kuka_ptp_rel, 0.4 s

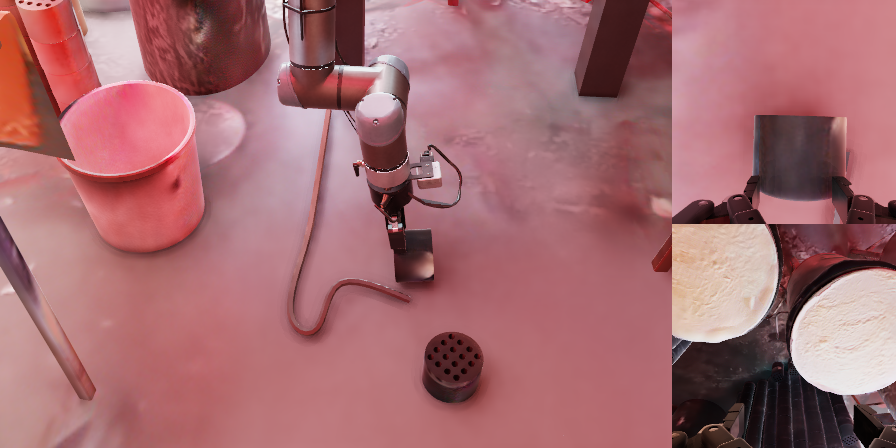R joints 44 -126 111 -95 -71 -41, 373 -379 1159, 46 -1 -89, 3 100 0, 88. L joints 268 22 53 -164 -82 -277, -592 157 108, 2 -14 -99, -100 -9 -1, 63. Camera -1491 173 1205, 64 7 -76, 9 -100 -2

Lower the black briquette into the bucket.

R: GRIP(87.6)
L: PTP_REL {A1 0.93, A2 -2.84, A3 4.10, A4 -1.67, A5 -0.01, A6 4.14}
L: GRIP(62.3)
